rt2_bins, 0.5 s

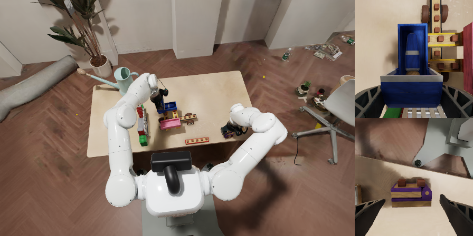R 392 -379 54, 0 0 -100, -25 97 0, 81. L 558 68 178, 2 -18 -98, -99 -11 0, 61. Camera -138 -21 1304, 46 -1 -89, -6 -100 -2

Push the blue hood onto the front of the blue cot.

0 128 128 128 128 128 128 0 128 128 123 128 128 128 194
